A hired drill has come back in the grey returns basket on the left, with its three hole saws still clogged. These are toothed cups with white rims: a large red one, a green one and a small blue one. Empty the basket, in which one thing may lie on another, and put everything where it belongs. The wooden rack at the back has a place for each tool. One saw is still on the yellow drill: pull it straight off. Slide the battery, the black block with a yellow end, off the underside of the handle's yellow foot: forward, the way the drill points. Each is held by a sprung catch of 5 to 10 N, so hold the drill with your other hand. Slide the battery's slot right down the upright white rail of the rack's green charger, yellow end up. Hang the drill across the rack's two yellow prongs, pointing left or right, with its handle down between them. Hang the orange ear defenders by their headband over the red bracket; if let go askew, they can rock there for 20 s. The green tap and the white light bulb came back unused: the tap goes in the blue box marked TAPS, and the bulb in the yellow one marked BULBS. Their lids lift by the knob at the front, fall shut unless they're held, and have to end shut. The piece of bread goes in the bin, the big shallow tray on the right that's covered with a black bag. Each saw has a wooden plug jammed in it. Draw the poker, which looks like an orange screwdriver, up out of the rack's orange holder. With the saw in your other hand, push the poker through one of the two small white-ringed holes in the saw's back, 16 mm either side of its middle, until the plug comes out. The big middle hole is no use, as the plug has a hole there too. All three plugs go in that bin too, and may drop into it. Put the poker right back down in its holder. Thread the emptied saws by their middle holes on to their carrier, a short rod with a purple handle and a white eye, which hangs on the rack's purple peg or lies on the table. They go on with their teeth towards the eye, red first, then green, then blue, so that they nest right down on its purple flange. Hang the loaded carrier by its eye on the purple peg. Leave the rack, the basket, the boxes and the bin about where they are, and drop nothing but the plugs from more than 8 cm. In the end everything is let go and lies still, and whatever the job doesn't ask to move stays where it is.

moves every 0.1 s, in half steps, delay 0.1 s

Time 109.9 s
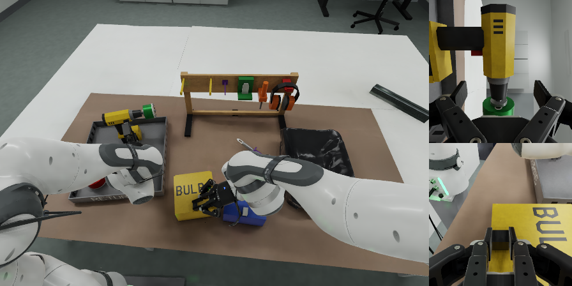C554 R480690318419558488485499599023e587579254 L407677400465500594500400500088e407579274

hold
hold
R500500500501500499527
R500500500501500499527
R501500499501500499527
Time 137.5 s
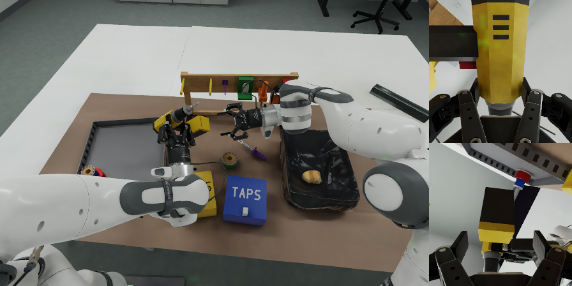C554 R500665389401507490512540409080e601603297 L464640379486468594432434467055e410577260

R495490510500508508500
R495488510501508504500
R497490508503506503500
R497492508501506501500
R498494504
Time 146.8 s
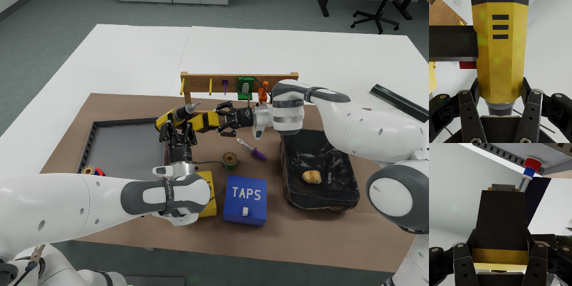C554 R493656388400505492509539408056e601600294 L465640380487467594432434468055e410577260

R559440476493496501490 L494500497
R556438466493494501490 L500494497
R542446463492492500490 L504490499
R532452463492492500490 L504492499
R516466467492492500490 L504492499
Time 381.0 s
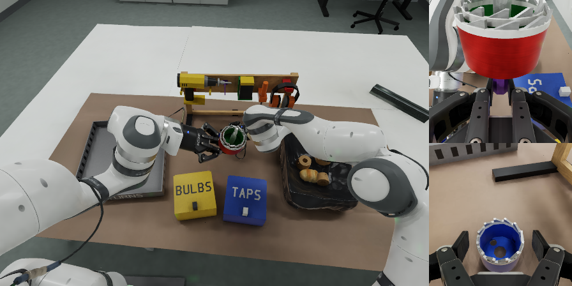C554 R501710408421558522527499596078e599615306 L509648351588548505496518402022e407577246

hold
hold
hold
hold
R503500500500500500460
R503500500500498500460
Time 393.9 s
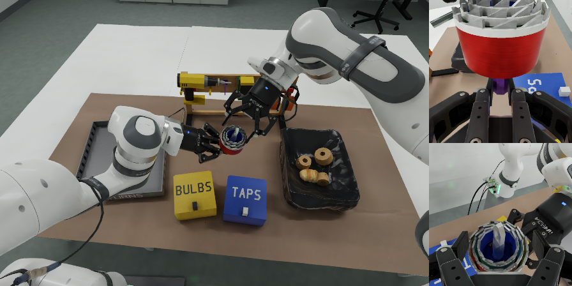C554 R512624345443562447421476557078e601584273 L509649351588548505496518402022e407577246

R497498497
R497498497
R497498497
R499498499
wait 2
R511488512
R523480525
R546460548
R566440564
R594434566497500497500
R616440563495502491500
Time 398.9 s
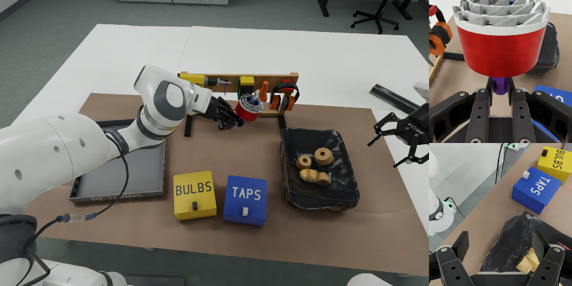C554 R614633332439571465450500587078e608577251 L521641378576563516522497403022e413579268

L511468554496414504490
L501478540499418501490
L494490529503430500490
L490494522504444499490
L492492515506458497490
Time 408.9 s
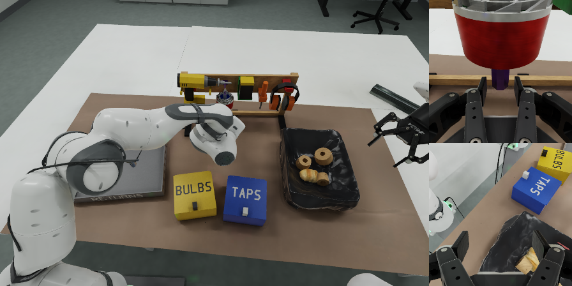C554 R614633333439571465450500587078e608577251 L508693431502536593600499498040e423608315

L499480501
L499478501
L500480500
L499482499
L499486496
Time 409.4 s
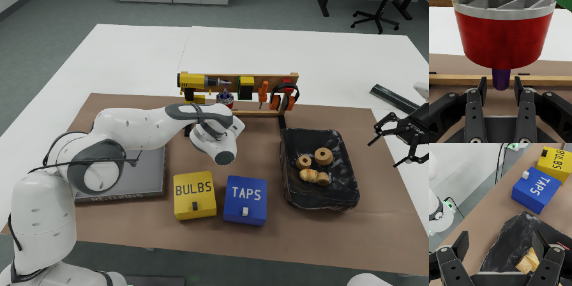C554 R614633333439571465450500587078e608577251 L508692431501535594600499499040e423608315

L499490496
L497498476
L497504457
L494508425
L490506399
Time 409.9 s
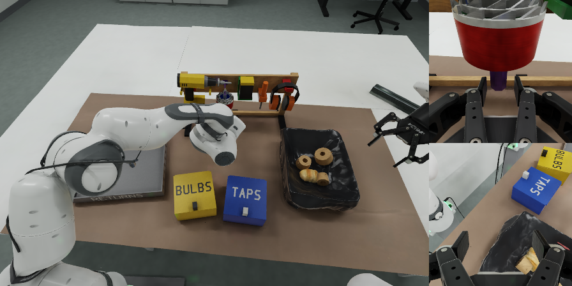C554 R614633333439571465450500587078e608577251 L510691428503536593600500497040e423606313

L484496375
L480488359
L476464357503494500500
L475444361504494499500
L474424373504494499500
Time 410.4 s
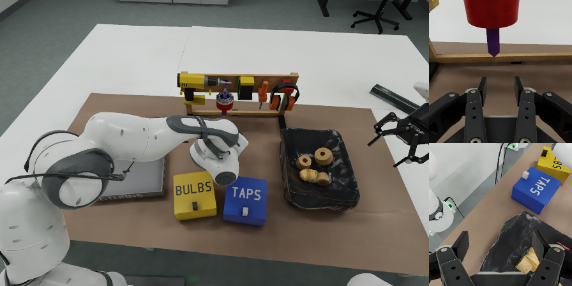C554 R614633333439571465450500587078e608577251 L511690405504538592600501496040e423596302

L474412381506494497500
L473418401507494499500
L476432417506496497500
L479458446504496499500
L483480469
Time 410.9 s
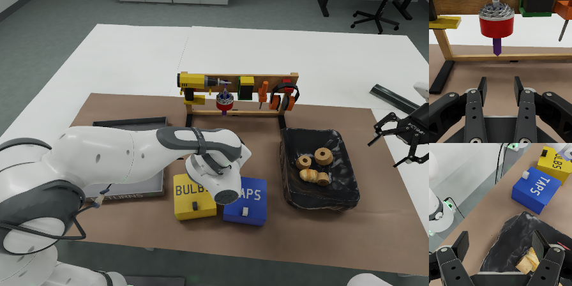C554 R614633333439571465450500587078e608577251 L509676388502536593600502497040e421586286

L488496487
L493504493
L495504494
L497502497
L499498496
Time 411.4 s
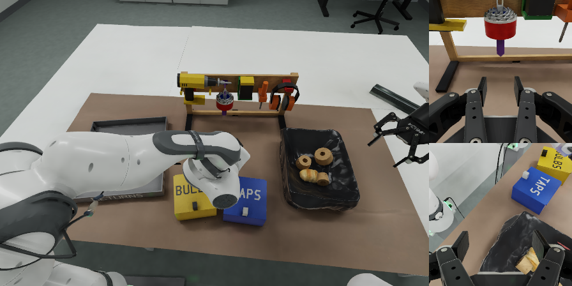C554 R614633333439571465450500587078e608577251 L507676386501536593600501498040e420584283

L500498497
hold
L500496497
L499496499
L499496499
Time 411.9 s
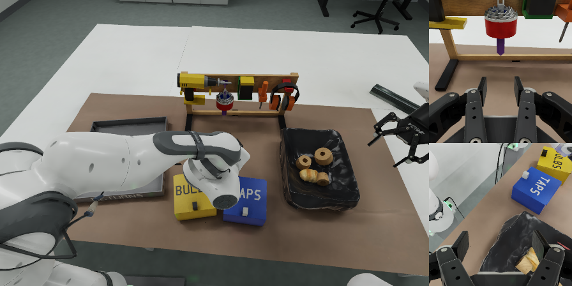C554 R614633333439571465450500587078e608577251 L507676386502536593600500498040e420584283

L497496500
hold
hold
hold
hold
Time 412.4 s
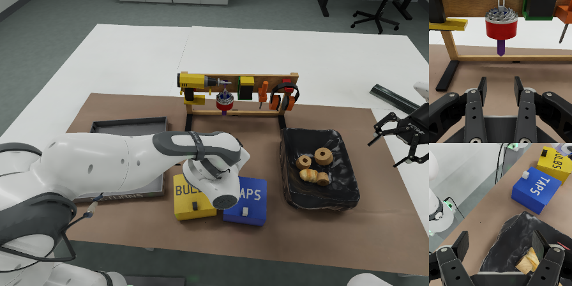C554 R614633333439571465450500587078e608577251 L507676386501536593600501498040e420584282

hold
hold
hold
hold
hold
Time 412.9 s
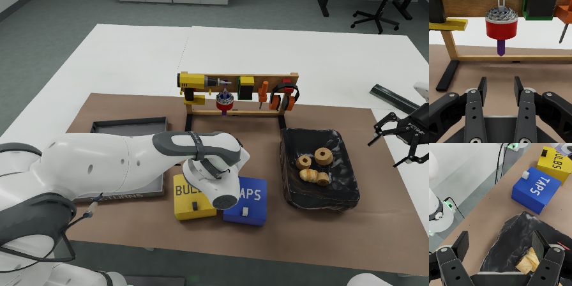C554 R614633333439571465450500587078e608577251 L507676386501536593600501498040e420584282

hold
hold
hold
hold
hold
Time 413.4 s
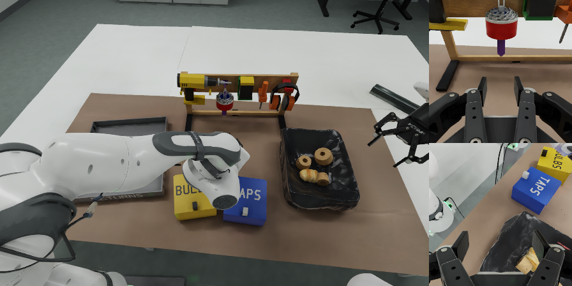C554 R614633333439571465450500587078e608577251 L507676386501536593600501498040e420584282

done
